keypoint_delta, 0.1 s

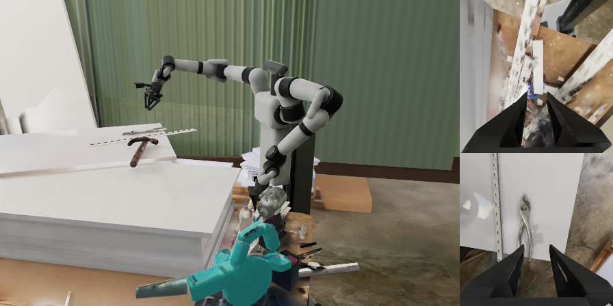R -422 540 2171, -39 90 -18, -45 -1 90, 44. L 120 815 1567, -6 99 13, 99 5 11, 34. Camera 880, 0 34 94, 100 0 0

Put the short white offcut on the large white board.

R500500500502500495498500503 L503501501496501498505501500
